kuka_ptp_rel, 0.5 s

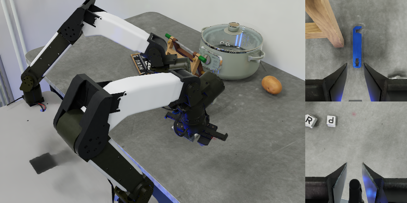R joints 2 62 47 -54 -4 -15, 236 -282 100, 32 9 -94, 30 -96 1, 25. L joints -50 132 107 -52 -13 -40, 347 -63 25, 29 -4 -96, -15 -99 -1, 27. Camera -263 -715 736, 49 62 -61, 78 -62 0

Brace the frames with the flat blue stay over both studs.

R: GRIP(24.9)
L: PTP_REL {A1 0.30, A2 1.25, A3 -0.71, A4 2.23, A5 -0.16, A6 0.59}
L: GRIP(28.0)
